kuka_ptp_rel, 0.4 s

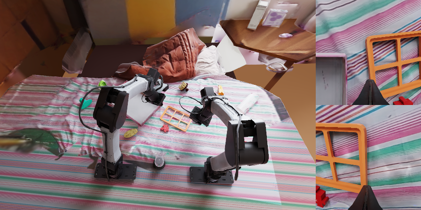R joints 5 83 49 -46 -14 34, 260 -162 63, 13 26 -96, -44 -85 -29, 0. L joints -22 112 81 -46 20 6, 363 19 72, 8 -41 -91, -52 -80 31, 0. Camera -160 4 842, 56 4 -83, 4 -100 -2

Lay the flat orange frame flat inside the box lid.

L: PTP_REL {A1 -0.07, A2 -0.04, A3 -0.20, A4 0.22, A5 -0.14, A6 -0.13}
